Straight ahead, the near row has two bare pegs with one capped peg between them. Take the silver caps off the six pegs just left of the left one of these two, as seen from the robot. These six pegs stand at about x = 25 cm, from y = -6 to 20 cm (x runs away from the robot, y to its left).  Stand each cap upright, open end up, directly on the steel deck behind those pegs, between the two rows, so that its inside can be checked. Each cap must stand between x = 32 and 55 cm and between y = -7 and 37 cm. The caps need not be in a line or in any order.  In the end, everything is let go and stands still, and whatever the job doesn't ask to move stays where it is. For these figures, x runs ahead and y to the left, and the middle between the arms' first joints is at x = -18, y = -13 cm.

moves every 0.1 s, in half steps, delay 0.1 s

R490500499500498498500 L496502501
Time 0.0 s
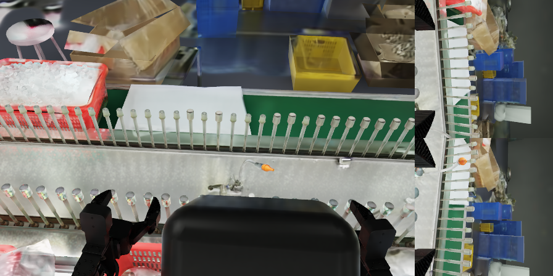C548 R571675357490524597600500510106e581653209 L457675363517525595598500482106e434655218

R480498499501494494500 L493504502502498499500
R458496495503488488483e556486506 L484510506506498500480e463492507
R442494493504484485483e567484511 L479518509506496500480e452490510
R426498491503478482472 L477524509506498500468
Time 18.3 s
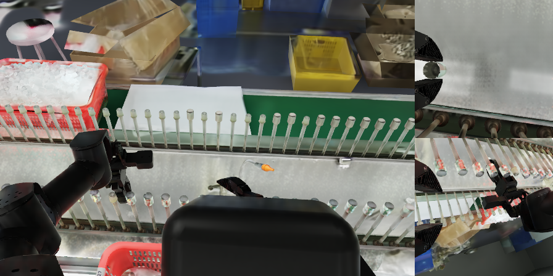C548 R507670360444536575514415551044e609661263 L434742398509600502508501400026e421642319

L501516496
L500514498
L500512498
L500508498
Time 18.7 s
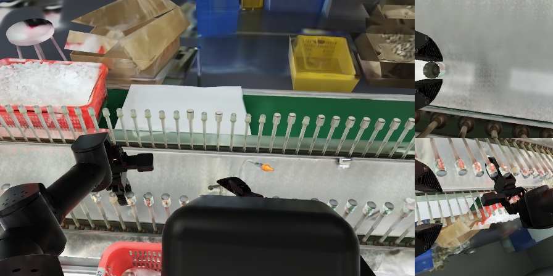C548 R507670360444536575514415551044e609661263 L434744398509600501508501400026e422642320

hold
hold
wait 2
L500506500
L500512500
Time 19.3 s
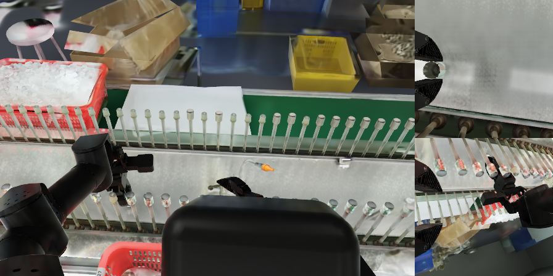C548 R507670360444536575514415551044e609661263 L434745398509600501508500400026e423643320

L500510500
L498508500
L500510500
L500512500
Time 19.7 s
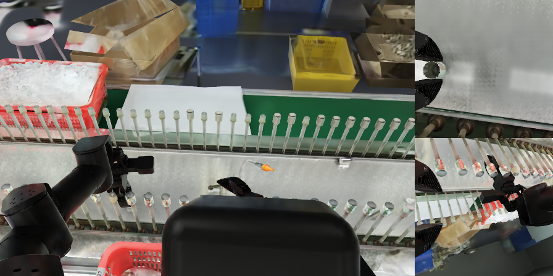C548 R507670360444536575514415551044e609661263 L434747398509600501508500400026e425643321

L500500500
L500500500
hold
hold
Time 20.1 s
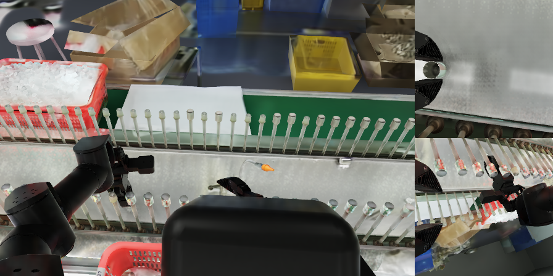C548 R507670360444536575514415551044e609661263 L435747398509600501508501400026e426643321

hold
L499500498500500500514
L498500500500500500511
R500500498503498497500 L498492500500500500508
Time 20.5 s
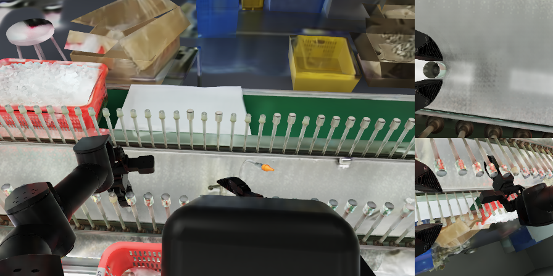C548 R507670360444536575514415551044e609661263 L435747398509600501508501400030e426643321

R500500498506496491500 L498484500
R500502498511492482500 L501458502502498499500
R500502500517488475500 L501436502503496495500
R500502500522486473500 L506428510511490488500
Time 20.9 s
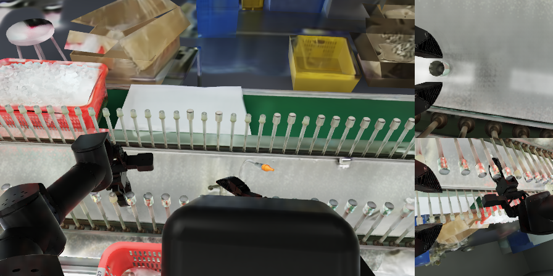C548 R507670360444536575503411545044e611659265 L434740398509600502510501400035e419642318

R500504500523486469500 L511432515517484484500
R500506498521486468500 L512442516520482478500
R500504500522484471500 L512448518522480477500
R502504500522484471500 L508452517522476477500
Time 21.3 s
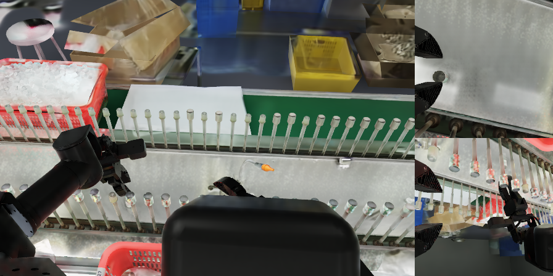C548 R507670360444536575479407529044e615656270 L436728402521596518524513404035e408641310

R504504501523486469500 L511452515522476477500
R502504500523486469500 L511452515524478477500
R500506500521486468500 L509452515524478477500
R502504500521486468500 L509452515522478477500
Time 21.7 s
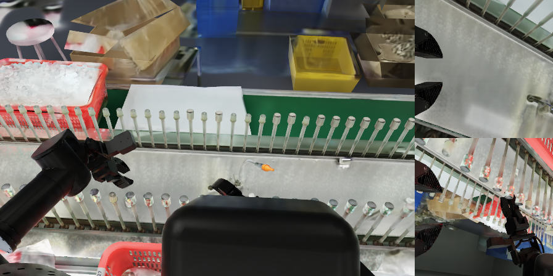C548 R507670360444536575460409513044e618652273 L438720405531588536540522411035e402642302

R502502500522486471500 L507450514522478477500
R504504501523486469500 L506450508522478477500
R502506500523484469500 L506452501522476477500
R502502500523484469500 L511454488522476477500
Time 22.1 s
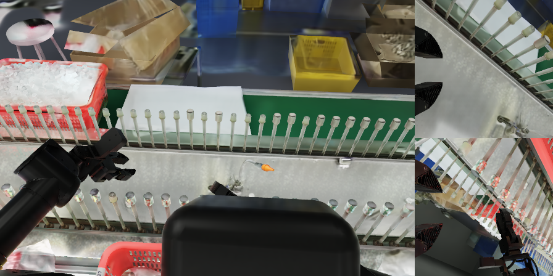C548 R507670360444536575441420494044e620649276 L440710408537575555558528424035e398644292

R503502503523486469500 L514454479522478477500
R503502503522486471500 L513454472522480477500
R504504501520486470500 L512454470522478477500
R504504501521486468500e506488508 L516456469522478477500
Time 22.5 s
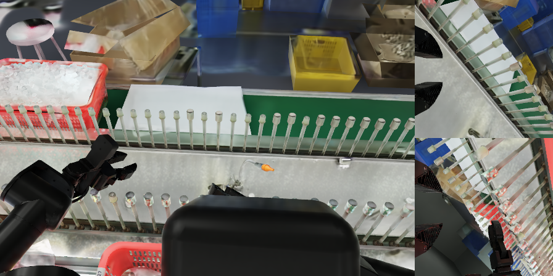C548 R507670360444536575425439473044e622645280 L442699404536555575576529442035e397649276

R504502501523486469500e504490507 L517456467522478477500
R503498503522488473500 L515458467521478474500e533536422
R503500503522488473500 L515460467521478474500e540538424
R502500500516490479500 L509472459522476477500
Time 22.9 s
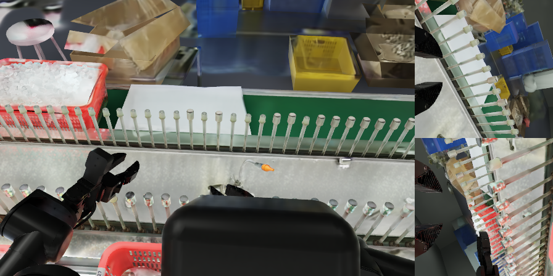C548 R507670360444536575418461458044e623643282 L445691399531536588589522459035e402655261

R504502501510494486500 L507484450522478477500
R502502500504496493500 L506504436521478476500
L501514430521476476500
L501524426521476476500
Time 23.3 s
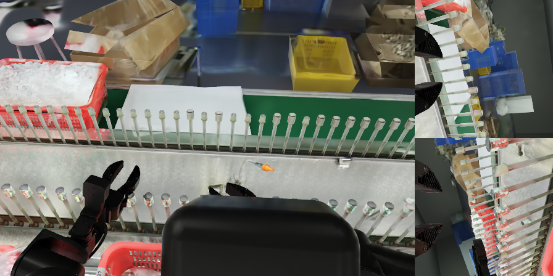C548 R507670360444536575417467454044e623642283 L446688389522518596596514476035e411659247

L501528426518478478500
L500532442515482481500
L501536457512486485500
L499540479506492491500
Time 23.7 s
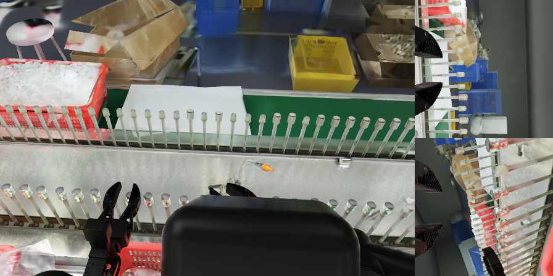C548 R507670360444536575417467454044e624641283 L447693376508500600600501492035e424663236

L500542494
L499532506
L502530507e494508525
L502524507e488506524
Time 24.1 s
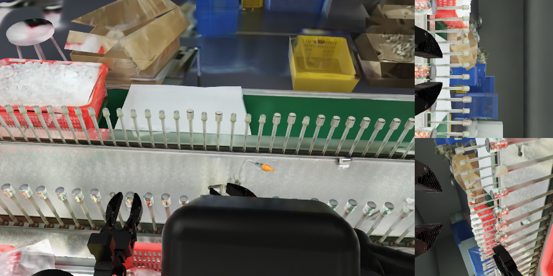C548 R507670360444536575417468454044e624641283 L447701375507500600600500493035e428665238

L500522506
L499518506
L499516504
L501506502
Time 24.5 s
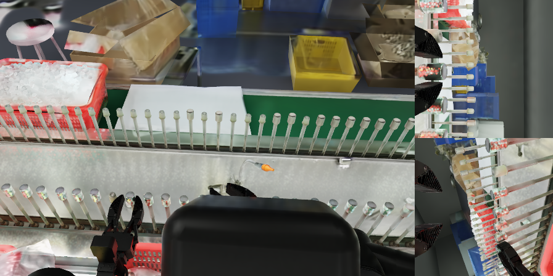C548 R507670360444536574417468454044e624641283 L446705376507500600600500493035e427666241

L501506502e489500512
L501508504e488500513
L499512504
L500512502
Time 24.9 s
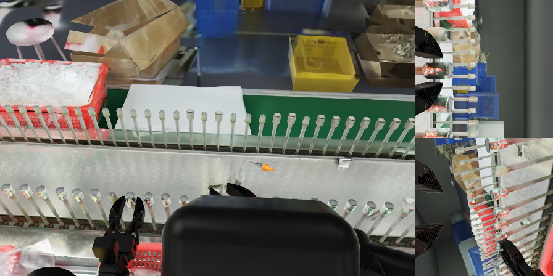C548 R507670360444536574417468454044e624641283 L447707376507500600600500493035e427667243

L500508502
L501504502
hold
hold
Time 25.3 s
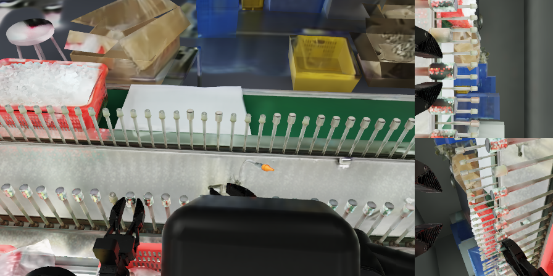C548 R507670360444536574417468454044e624641283 L447709376507500600600500493035e427667244

hold
hold
L501498502500498500480
L501498502500498500480
L501498502500500500485
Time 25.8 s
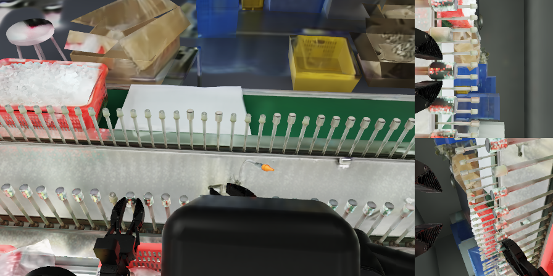C548 R507670360444536574417468454044e624641283 L447709377506500600600500494028e428667244

L500498502500500500491
L500486500500500500491
L500474500500500500491e477490494
L500448500e467482485
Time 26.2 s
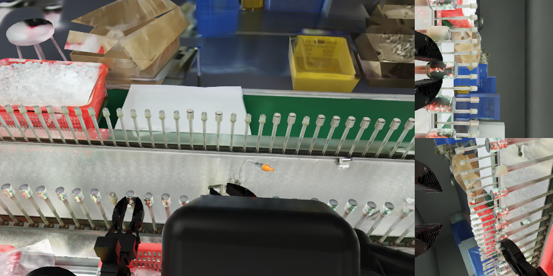C548 R507670360444536574417468454044e624641283 L447707377506501600600500494026e427667243

L500434498
L500434500
R500500502502500500500 L511440499498506501490
R499500504 L521440497495514503490
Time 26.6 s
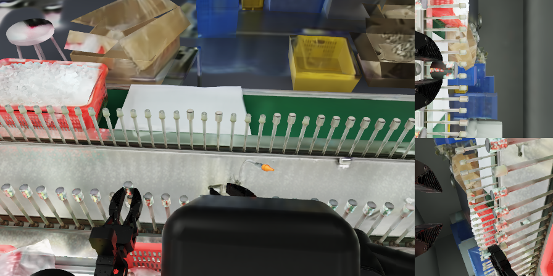C548 R507670360444536575418468454044e623642283 L448695377508501600600500492026e420662240

R490504516509502506500 L540454498493524504490
R477504527517500513500 L554480499490532508490
R469514531520500518500 L560492499487534509490
R468516537524500521500 L560494501488534507490
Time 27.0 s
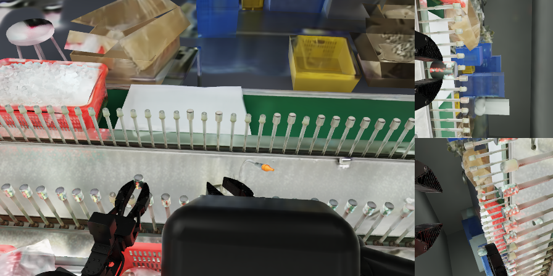C548 R504669365442525578419468450044e621645283 L457689377525508596597502474026e410657241

R469520533520500520500 L562490501490536508490
R474520530517502515500 L562492501490536508490
R479512526513502512500 L564490502488536507490
R480510522510500509500 L564492500488534507490
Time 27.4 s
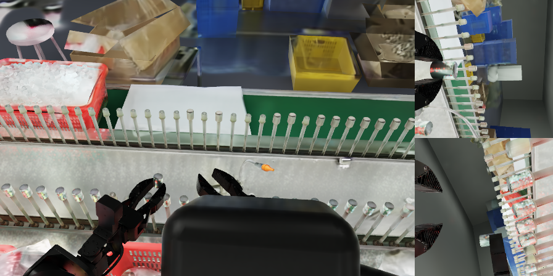C548 R498671372440505580423466445044e612654282 L470688376549519585587503450026e402653248

R483508518505500505500 L560490501490534508490e483494551
R485504517 L560492501490534508490
R488498513 L550490505490528506490
R490496516 L547490504492526506490
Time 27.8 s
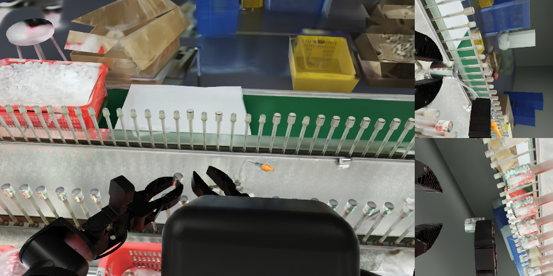C548 R495673375440501580424465444044e607657283 L482688376566528569572502431026e398651259

R488498513 L539490502495522505490
R489496512 L532488504495516503490
R494496509 L515494504497508503490
R496496507 L509488504
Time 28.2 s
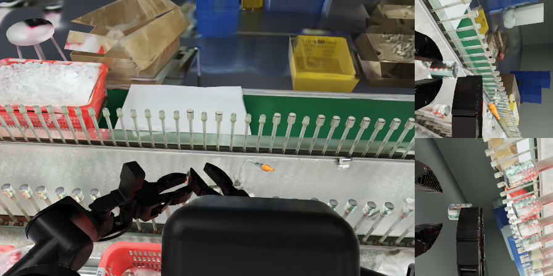C548 R494672378440501580424465444044e605658285 L490685377574533558561500421026e397651267

R495498505 L508486502500502502490
R495496505 L507482504
R495496505 L505484503
R495496505 L505486503500502500490
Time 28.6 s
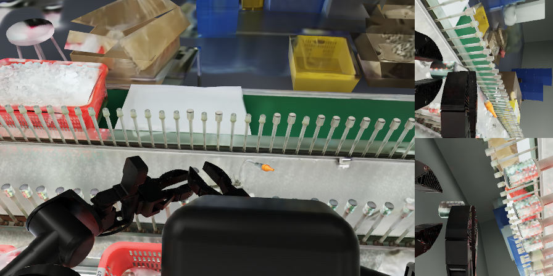C548 R493672379440501580424465444044e605658285 L492683377575534557560500420026e397651269

R497498503 L501490504
R497498503 L499490504
R497498505 L501490504
R495496503 L501490504
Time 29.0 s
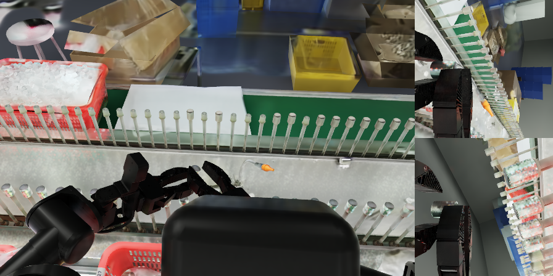C548 R493673379440501580424465444044e604658286 L492681377576534556560500420025e397650270

R498496501 L499494504
R498496501
R498496501
R498496501
hold
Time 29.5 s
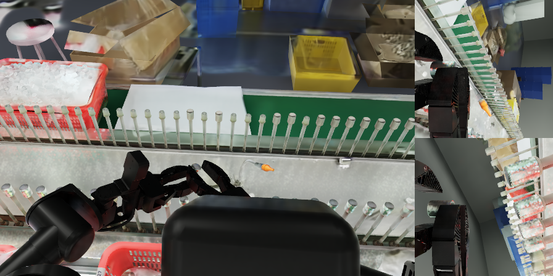C548 R492672379440501580425465444044e604659286 L492680377575534556560500420025e397650271

hold
hold
R500500500502500500487 L500502498
R500500500500500500487 L503506497
R500500500500500500475 L503506497
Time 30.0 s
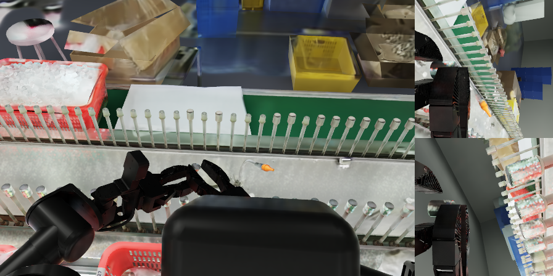C548 R492672380440500580425466444039e604659286 L492680378575534556560500420026e397650271

R500500500500500500481 L503504497
R502500500500500500487 L500504498498500500517
R502500500500500500492 L500504498498500500517
R502500500497500503492 L493500494500500500514
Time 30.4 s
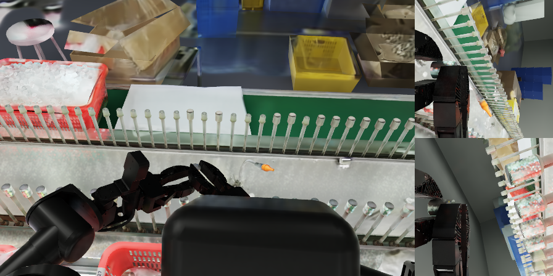C548 R492672380440500580425466444026e604659286 L492680377575534556560500420032e397650270

R502500500494500507492 L486494490500500500506
R500500500475500533490 L475488485
R499502498456500559490 L470484482
R499502496446502575490 L481474487
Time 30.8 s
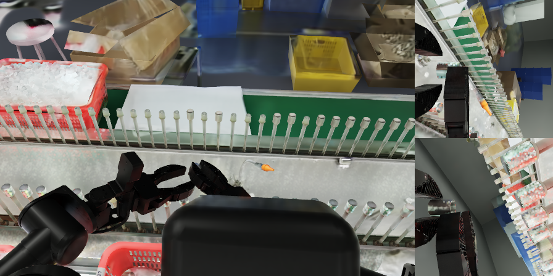C548 R492672380440501580436440452026e602660284 L488678375575534557560500420042e394647269

R499502496446502573490 L493470494
R499498498465500547490 L498476500
R500496498474500537490 L501482502
R500498498474500539490 L503484503
